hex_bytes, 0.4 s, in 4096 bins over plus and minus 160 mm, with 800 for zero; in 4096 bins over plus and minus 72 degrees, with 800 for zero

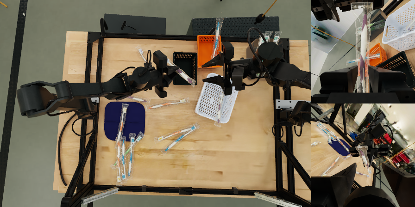R 180 631 173, -97 21 -10, -22 -67 71, 53. L 84 686 198, 88 28 39, 3 77 -63, 18. Camera 873, 0 100 10, 100 0 0

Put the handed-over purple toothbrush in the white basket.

7E880E9EB7FB8117D65819527E48F58BF90872DFFF
